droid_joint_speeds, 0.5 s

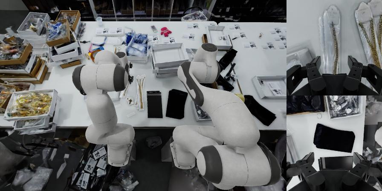R joints -1 -40 0 -153 0 113 46, 334 -231 307, 1 0 -100, -100 2 -1, 85. L joints 1 15 -2 -138 0 152 -33, 498 218 65, -1 -1 -100, -22 -98 1, 60. Camera -164 43 1113, 45 2 -89, 3 -100 -1

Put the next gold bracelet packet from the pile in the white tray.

[0.00, 0.00, 0.00, 0.00, 0.00, 0.00, 0.00, 0.00, 0.01, 0.00, -0.01, 0.00, 0.00, 0.00, 0.00, 0.29]
